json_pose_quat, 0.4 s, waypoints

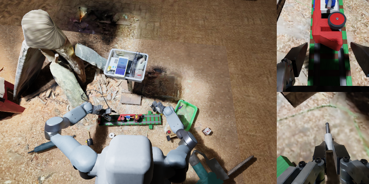R 547 -146 3, 42 47 -78, 75 -66 1, 11. L 396 190 133, -3 -71 -70, -99 -5 9, 67. Camera 25 -30 1568, 40 1 -92, 3 -100 0
{"right": {"position": [0.547, -0.146, 0.003], "rotation": [0.133, -0.857, -0.393, -0.305], "gripper": 0.011}, "left": {"position": [0.396, 0.190, 0.133], "rotation": [0.294, 0.681, -0.622, 0.250], "gripper": 0.067}}

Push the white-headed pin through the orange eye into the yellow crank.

{"right": {"position": [0.544, -0.143, 0.030], "rotation": [0.129, -0.852, -0.405, -0.307], "gripper": 0.000}, "left": {"position": [0.396, 0.150, 0.149], "rotation": [0.302, 0.658, -0.646, 0.243], "gripper": 0.034}}
